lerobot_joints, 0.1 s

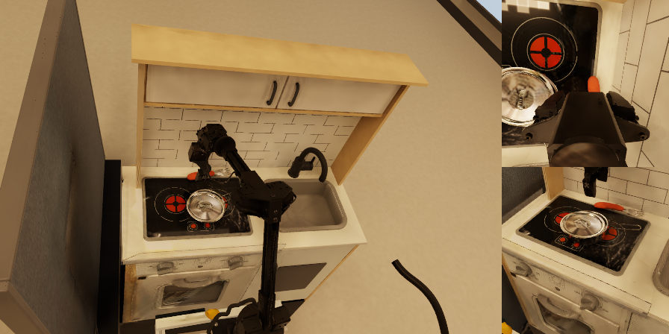R joints 8 31 -13 5 62 -87, 422 67 85, 15 7 -99, 99 4 15, 56. Camera -193 255 847, 59 -32 -74, -22 -95 24
{"j1.pos": 8.0, "j2.pos": 31.0, "j3.pos": -12.8, "j4.pos": 4.8, "j5.pos": 61.8, "j6.pos": -87.0, "grip.pos": 100}

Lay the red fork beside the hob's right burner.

{"j1.pos": 6.9, "j2.pos": 34.3, "j3.pos": -15.0, "j4.pos": 3.7, "j5.pos": 62.1, "j6.pos": -88.1, "grip.pos": 100}
